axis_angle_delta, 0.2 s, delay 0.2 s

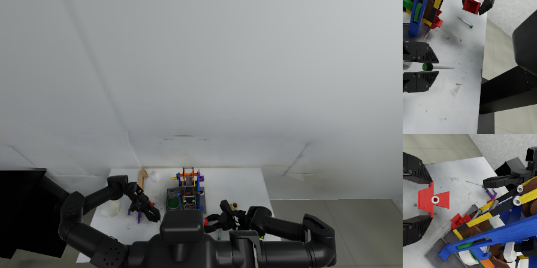R 188 -105 121, 5 79 -61, 80 -39 -45, 60. L 231 180 102, -42 -61 -67, -43 79 -45, 15. Camera -91 -56 1232, 67 -3 -74, -2 -100 2

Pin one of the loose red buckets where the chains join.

right position: 0.4 2.0 2.7; rotation: 0.64 0.58 -0.51 18.0; gripper: 2.0
left position: 0.5 -1.3 2.0; rotation: -0.54 -0.79 0.29 17.8; gripper: 0.0
